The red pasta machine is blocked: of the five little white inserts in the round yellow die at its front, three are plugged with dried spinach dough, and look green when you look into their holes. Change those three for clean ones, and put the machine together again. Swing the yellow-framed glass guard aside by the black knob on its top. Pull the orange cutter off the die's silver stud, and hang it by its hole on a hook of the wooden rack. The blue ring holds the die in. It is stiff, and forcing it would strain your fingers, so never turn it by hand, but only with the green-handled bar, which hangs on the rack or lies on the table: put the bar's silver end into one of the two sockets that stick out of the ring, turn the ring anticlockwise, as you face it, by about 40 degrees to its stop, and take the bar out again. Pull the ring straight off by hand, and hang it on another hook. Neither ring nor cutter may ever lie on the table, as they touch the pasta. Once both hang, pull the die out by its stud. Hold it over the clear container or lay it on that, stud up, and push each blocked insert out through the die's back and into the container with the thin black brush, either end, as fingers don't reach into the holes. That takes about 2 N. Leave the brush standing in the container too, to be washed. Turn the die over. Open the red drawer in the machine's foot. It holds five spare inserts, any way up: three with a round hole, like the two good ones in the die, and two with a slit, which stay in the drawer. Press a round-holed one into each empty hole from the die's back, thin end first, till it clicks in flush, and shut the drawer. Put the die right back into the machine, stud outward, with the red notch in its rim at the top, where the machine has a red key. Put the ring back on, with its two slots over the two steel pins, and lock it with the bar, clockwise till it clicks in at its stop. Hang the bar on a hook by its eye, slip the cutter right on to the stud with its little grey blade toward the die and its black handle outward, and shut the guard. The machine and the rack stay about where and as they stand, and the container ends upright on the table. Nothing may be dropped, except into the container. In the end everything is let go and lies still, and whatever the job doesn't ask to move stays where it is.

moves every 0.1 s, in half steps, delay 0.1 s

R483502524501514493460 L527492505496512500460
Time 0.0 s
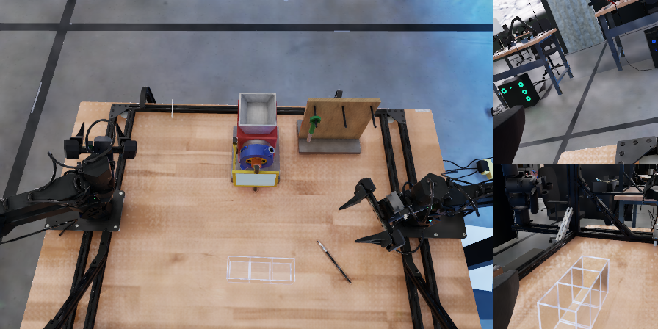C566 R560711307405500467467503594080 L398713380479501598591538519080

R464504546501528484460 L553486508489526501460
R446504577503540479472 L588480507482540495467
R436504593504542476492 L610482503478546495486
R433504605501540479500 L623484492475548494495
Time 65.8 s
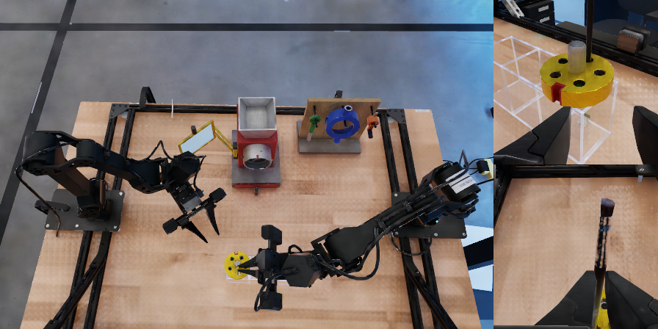C566 R495715282413549503504501600004 L478728302556527421419499442031

R501462502
R516470515
R528488526
R525506524
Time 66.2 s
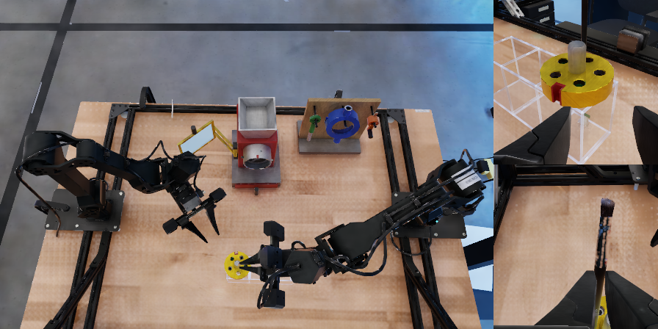C566 R496709284413549503504501600004 L478728302556527421419499442031

R513512514
R505516506
R503518501
R502520499
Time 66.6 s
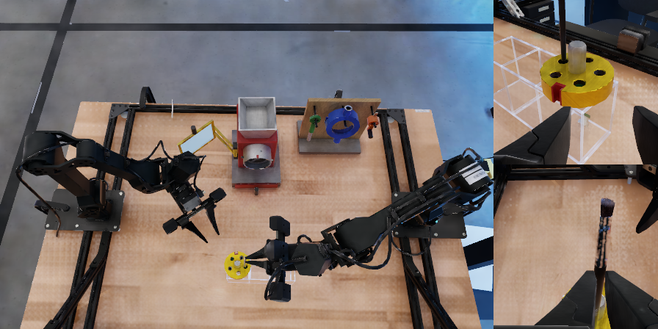C566 R499711286413549503504501600004 L478728302556527422419499442031

R501522502
R500518500
R499514498
R500488500
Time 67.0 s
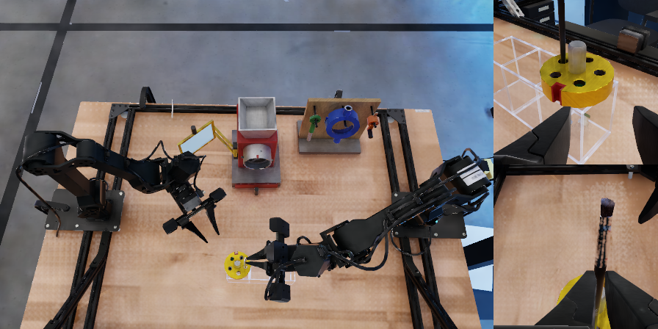C566 R499715286413549503504501600004 L478728302556527422419499442031

R501470502
R494466514
R487474528
R472488529
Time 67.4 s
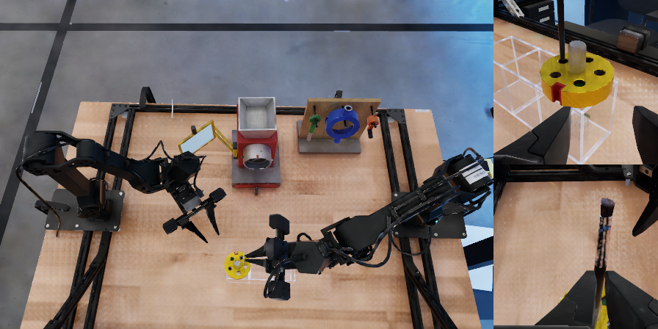C566 R498710288413549504505501600004 L478728302556527422419499442031

R459498520
R463504507
R473512500
R488514497
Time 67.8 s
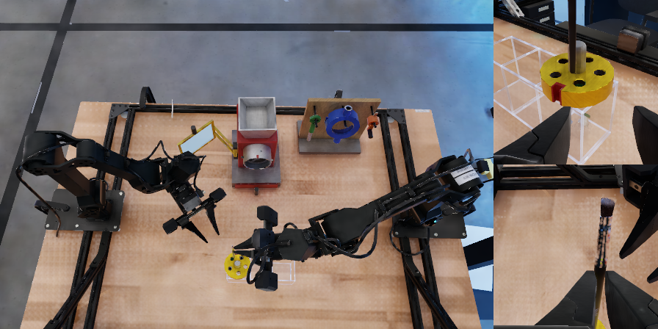C566 R492710291413549503505501600004 L478728302556527422419499442031

R496514500
R500520500
R500522500
R500522500
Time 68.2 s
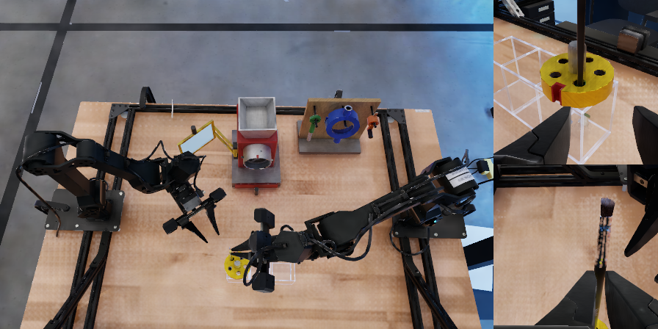C566 R490712291413549503504501600004 L478728302556527422419499442031

R500520500
R500498500
R500476500
R500468500
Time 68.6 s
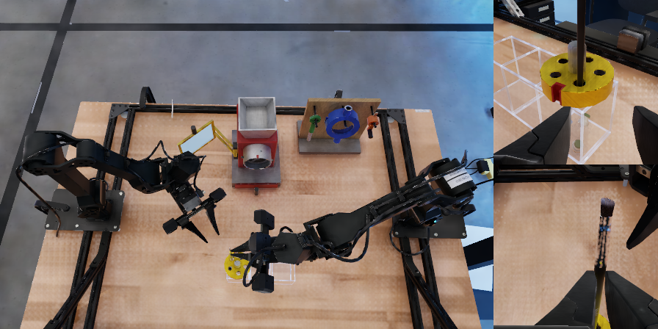C566 R490714291413550503504501600004 L478728302556527422419499442031

R500468500
R500482500
R500492500
hold
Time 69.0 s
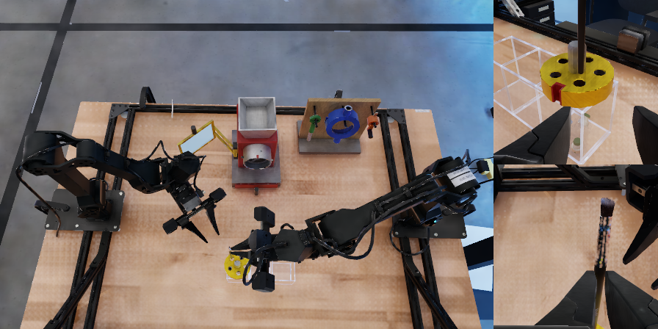C566 R490709291413549503504501600004 L478728302556527422419499442031

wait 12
R514480506508500498496
R527460518516502497496
R566478495531490490496
R599508470539478484496
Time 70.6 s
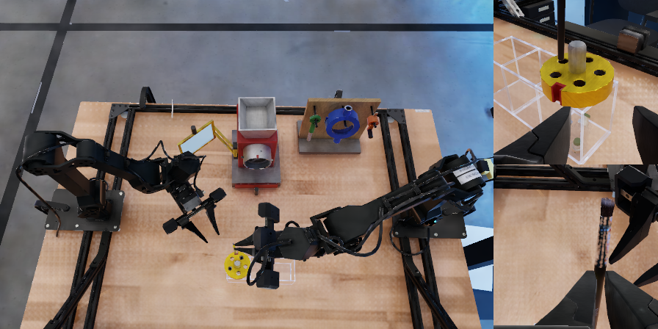C566 R494705292414551506503493600004 L478728302556527422419499442031

R612530446533470486496
R608532439522470494496
R594534446512476501496
R582536458507482505496
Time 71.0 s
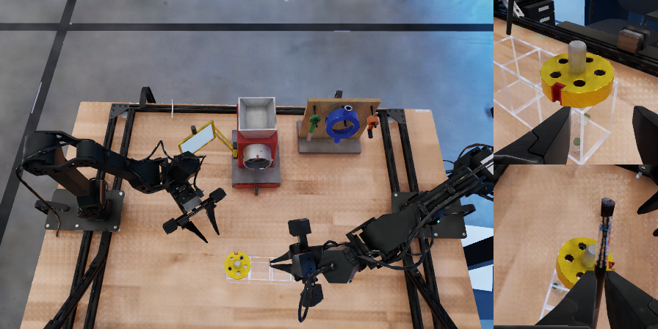C566 R516709282417556500483474595004 L478728302556527422419499442031

R546552480508492503496
R517568494512498501496
R499574503513500500496
R499574503515500499497
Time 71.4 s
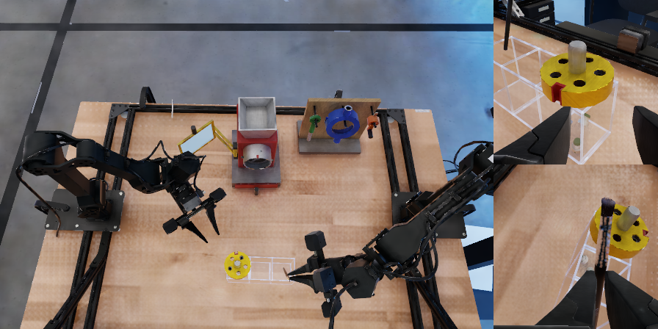C566 R524720278416554499478468592004 L478728302556527422419499442031

R500570500515500499497
R501568502515502499497
R501554502511502499497
R499538503507500501497
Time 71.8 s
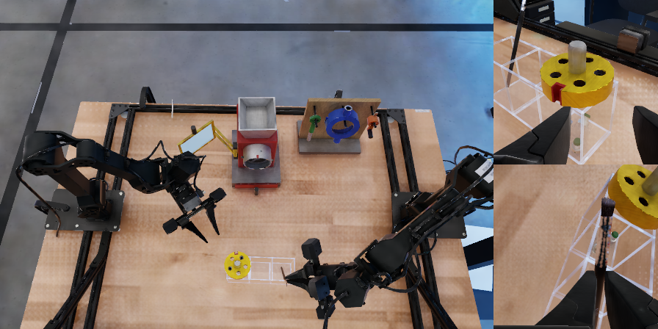C566 R524733278416554504477459588004 L478728302556527422419499442031

R499518503
R501506502
hold
hold
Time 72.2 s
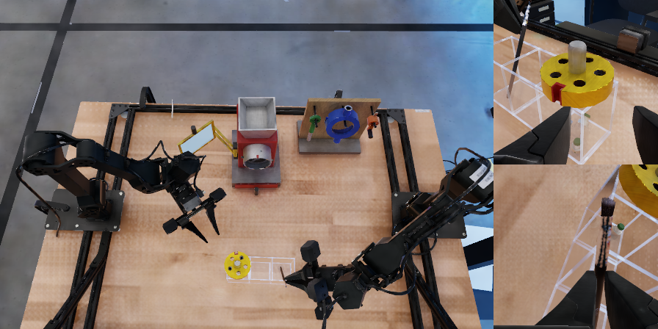C566 R524737279416554505477456587004 L478728302556527422419499442031

hold
R500500500500502500521 L511502513500486509494
R500498500500502500521 L523504525500472518494
R520482499500500500515 L533510537498456532500
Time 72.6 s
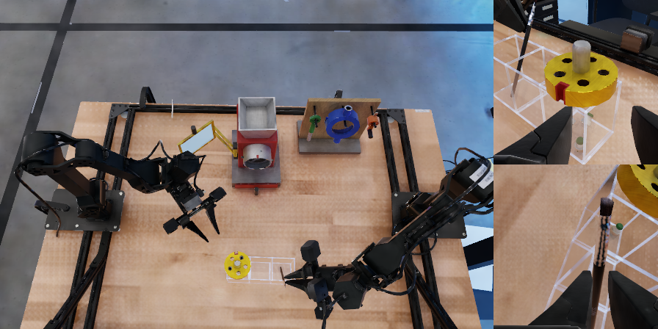C566 R524737279416554505478456587015 L479728304559529425422497437028

R539468499 L542514546496446538500
R539466499 L543518548495440540500
R530476499 L542522551494438543500
R515488499 L541522549495438540500
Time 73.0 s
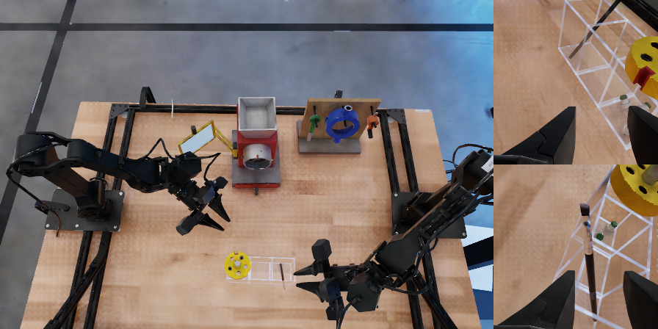C566 R530731278416554505477456587023 L487732313573545450454479414026

R504496500 L539524548497438539500
L535526545498436538500
L533522546500436538500
L530520543501434535500
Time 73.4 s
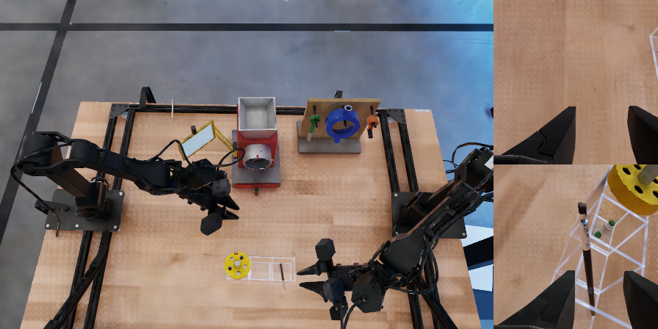C566 R531730278416554505477456587023 L494737322573566482502472404026

L530518543505434533500
L529516542506434531500
L526514541508434530500
L524512540508436525500
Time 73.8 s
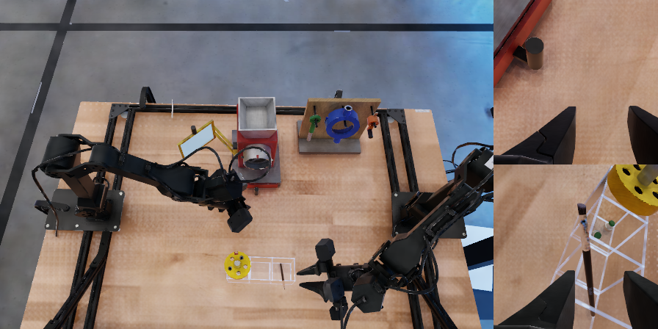C566 R531730278416554505478456587023 L500740330557581516549482415026

L523510538508438521500
L519510531506448517500
L514510529502456514500
L508508521502472508500
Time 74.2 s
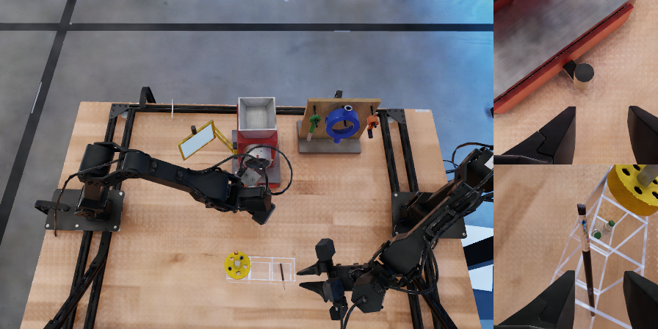C566 R531730278416554505478456587023 L504743337534586539580496441026

L505506515501480506500
L503504507501490502500
hold
hold
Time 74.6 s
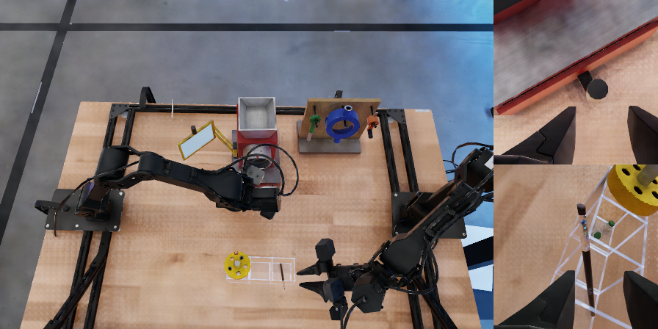C566 R531730278416553505478456587023 L505744340525586543587499451026

hold
hold
L505522511
L513544523
L511546523
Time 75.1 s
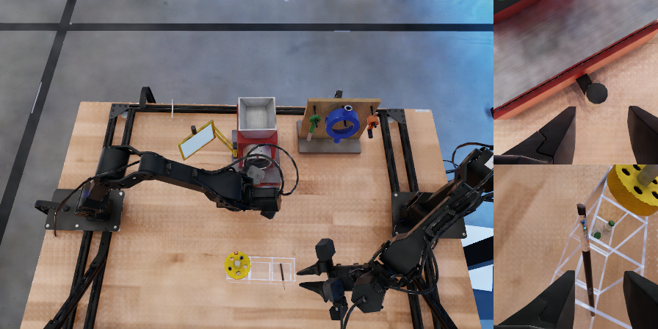C566 R531730278416553505478456587023 L506746341526586544587499451026

L508534516
L503516507
L501508502
hold
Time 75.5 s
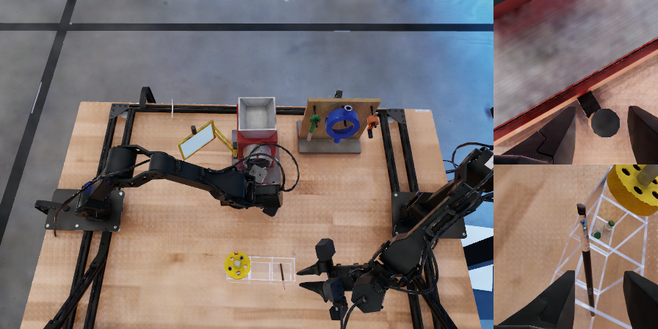C566 R531730278416553505478456587023 L507752345526586544587499451026

hold
hold
L500502500501500502474
L500500500501500502474
L501500497500500500486
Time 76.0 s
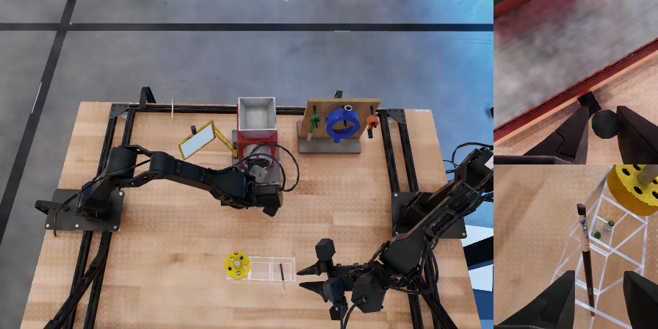C566 R531730278416553505478456587023 L507752345525586544587499451014

L500500500500500500488
L498502501501500502488
L500500500500500500488
L500498478
L500500458
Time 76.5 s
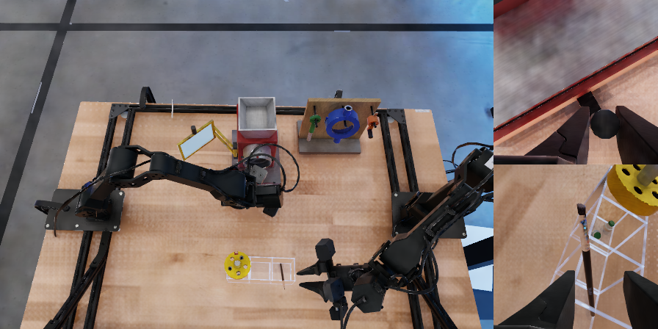C566 R531730278416553505478456587023 L507752344525586544587500451013

L502500444
L500500445
L499500443498500501490
L499500443
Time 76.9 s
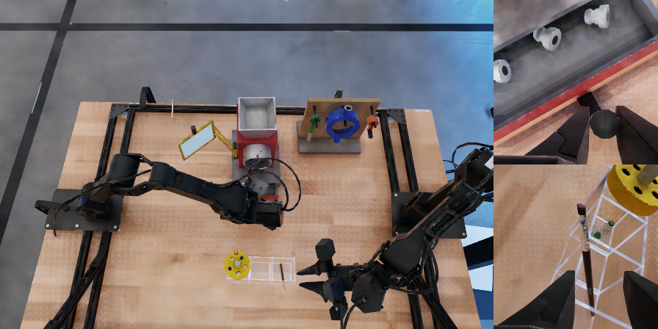C566 R531730278416553505478456587023 L508752334526586544587499450013

L500502445
L502500444
L500500458
L501500469
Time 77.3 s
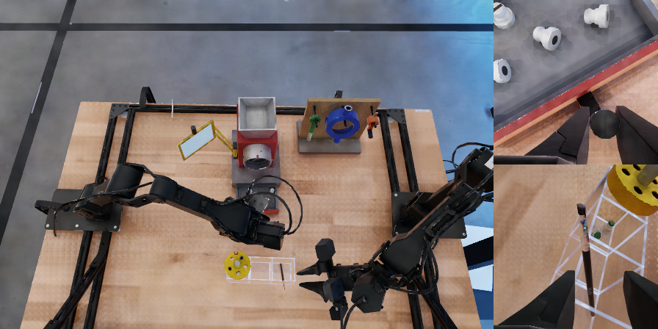C566 R531730278416553505478456587023 L508752323526586544587499450013

L498500487
L500500496
hold
hold
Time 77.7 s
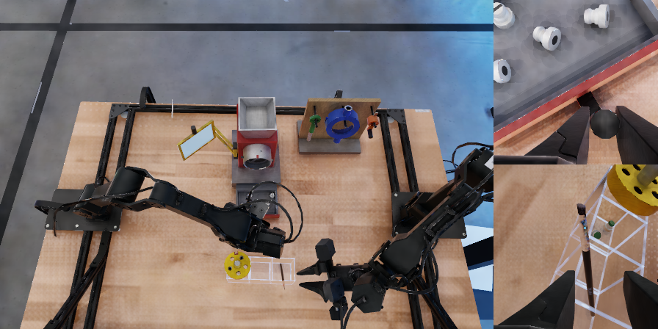C566 R531730278416553505478456587023 L508752320526586544587500450013

hold
L498500501498500501518
L500498500500500500518
L493480490500500500515
L487460482
L472438483503504488500
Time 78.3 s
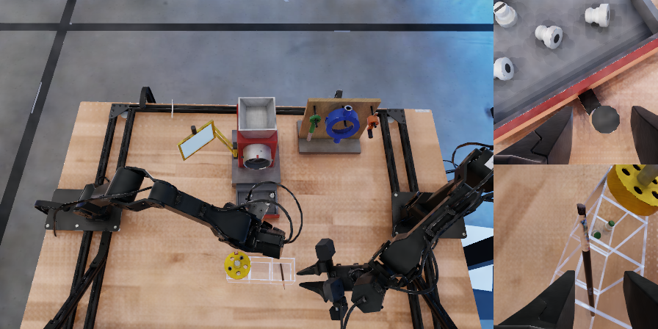C566 R531730278416553505478456587023 L507750319525587543587499450030

L460428490506508475500
L436440504517522472500
L415454517525532473500
L419486521532538478500
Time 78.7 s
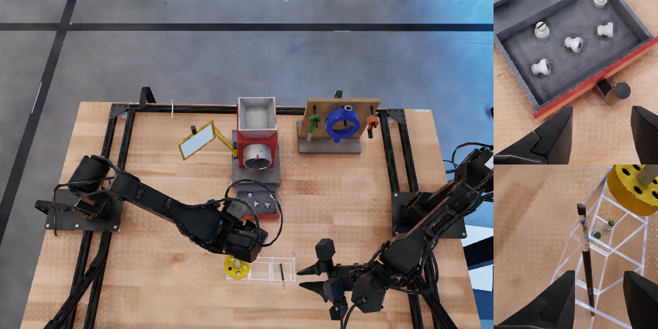C566 R531730278416553505478456587023 L497737318542578546580491441030

L437510517533540482500
L461524512530534488500
L480524505524530491500
L492518502516520492500
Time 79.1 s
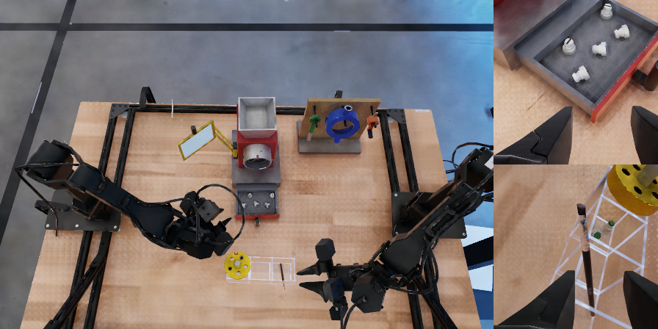C566 R531730278416553505478456587023 L485738321563563546561497421030

L496514500511512495500
L499504498505506497500
hold
hold
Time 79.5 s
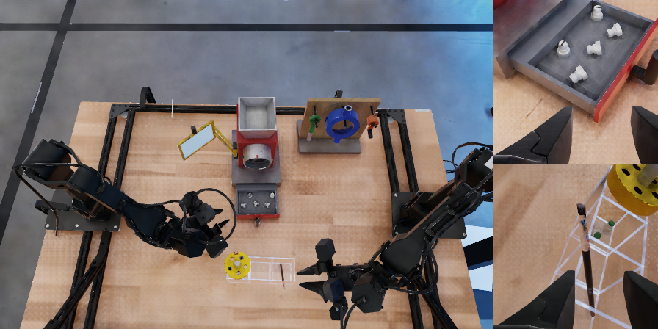C566 R531730278416553505478456587023 L485740321568558545555500416030

hold
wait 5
R499502525499518494500 L498484486499516494500
R499506549497536488500 L495468471497530488500
R491504582489558490500 L497456448495550480500
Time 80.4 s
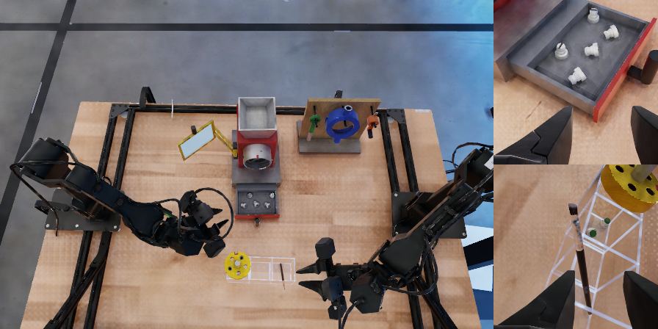C566 R531730281418555511483457589023 L484738320572556540549499413030

R485506598483568493500 L499450434495562476500
R473506606474574501500 L502454426500566471500
R467510602469572506500 L504460420501568469500
R457522600467570509500 L506472424505562469500
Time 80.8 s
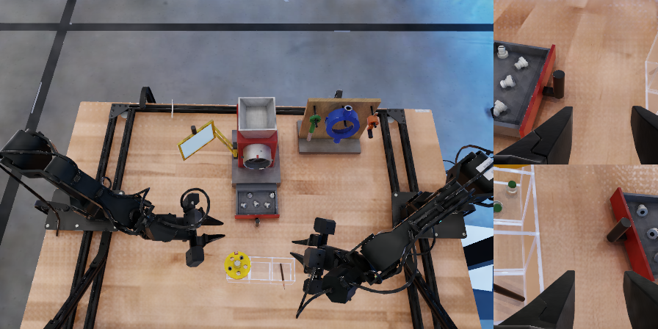C566 R527731300431561539526469592023 L484730307590543504509491401030

R451528601465570510500 L507480428507558468500
R448542594465564510500 L509494440507548472500
R448550590467560509500 L507506454507538477500
R455552568476546505500 L504508467507526483500
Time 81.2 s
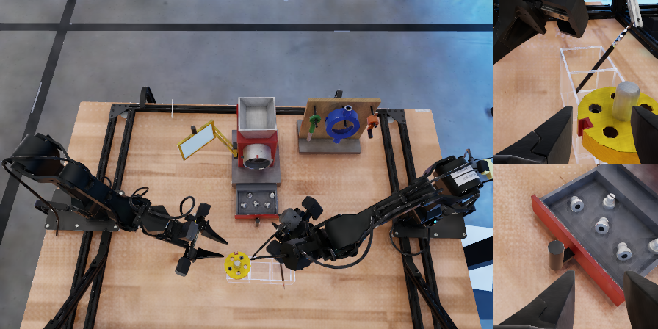C566 R518738320449568553567493574023 L486727294592525470470496405030

R463550551483532502500 L503508479506516488500
R474540528490518498500 L501506488503508496500
R482530518495512498500 L498504496
R492514506
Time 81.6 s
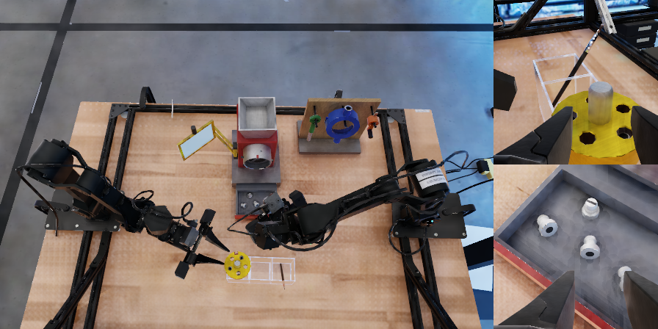C566 R511747329460573555581500558023 L487728290590521462461501408030

R497504504
hold
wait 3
L516502492
L532506484
